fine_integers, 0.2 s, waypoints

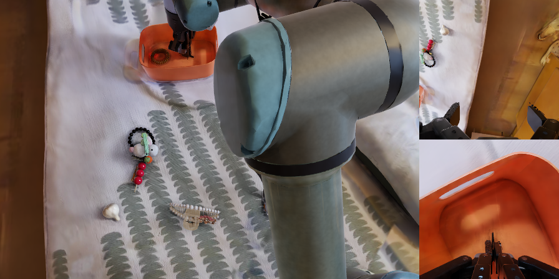R 726 -175 37, -1 0 -100, -68 73 0, 6. L 375 321 430, 48 1 -88, 1 100 2, 88. Camera 144 3 760, 39 -17 -91, -39 -92 0
72567,-17459,3723,11470,-29181,-23,590,37525,32089,42960,229,26424,168,8755

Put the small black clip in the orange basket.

72596,-17445,3701,11447,-29192,-24,2779,37526,32088,42961,229,26424,168,8760
